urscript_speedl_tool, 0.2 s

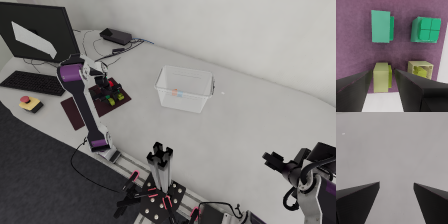R 389 527 143, 37 82 43, 77 -1 -64, 59. L -337 698 570, 0 100 0, 78 0 63, 37. Camera 716, 0 82 58, 100 0 0

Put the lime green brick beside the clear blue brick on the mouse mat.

speedl(in_tool([0.000, 0.000, 0.000, 0.00, 0.00, 0.00]), a=5) # right
rq_move(83) # right
speedl(in_tool([-0.003, -0.001, -0.030, 0.00, 0.00, 0.00]), a=5) # left
rq_move(150) # left
